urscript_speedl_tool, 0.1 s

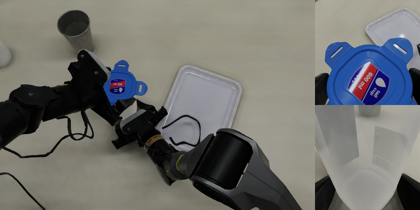R -82 761 264, -54 37 75, 81 0 58, 69. L -92 605 270, 57 66 48, 63 3 -78, 88. Camera 782, 0 94 35, 100 0 0

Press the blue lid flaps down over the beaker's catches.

speedl(in_tool([0.000, 0.000, 0.000, 0.00, 0.00, 0.00]), a=5) # right
rq_move(87) # right
speedl(in_tool([-0.014, 0.000, 0.007, -0.01, -0.37, -0.01]), a=5) # left
rq_move(39) # left
